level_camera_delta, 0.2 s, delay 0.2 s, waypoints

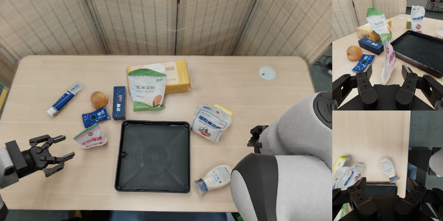R 231 583 101, 3 100 -2, 0 -2 -100, 85. L -344 746 181, 72 47 52, 58 1 -81, 62. Camera 877, 0 92 39, 100 0 0

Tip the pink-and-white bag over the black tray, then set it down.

L536540526497517502500
